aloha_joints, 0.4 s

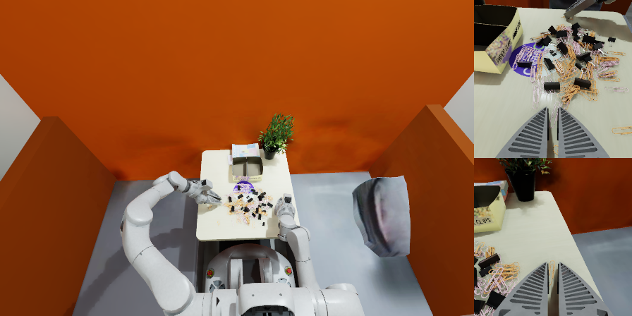R joints -77 -1 -9 -126 30 -64 -44, 571 -199 17, 75 -16 -64, -20 -98 0, 16. L joints -22 48 131 -67 -61 -7 -50, 577 163 18, 9 -61 -79, -99 -14 0, 15. Camera -81 60 1238, 62 0 -79, -2 -100 -1
[-0.382, 0.830, 2.281, -1.175, -1.068, -0.120, -0.869, 0.13, -1.350, -0.011, -0.157, -2.203, 0.517, -1.112, -0.759, 0.13]

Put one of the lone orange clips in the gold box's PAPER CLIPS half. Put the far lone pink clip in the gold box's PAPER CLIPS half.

[-0.374, 0.837, 2.282, -1.163, -1.065, -0.139, -0.878, 0.01, -1.363, 0.000, -0.169, -2.208, 0.505, -1.101, -0.771, 0.01]
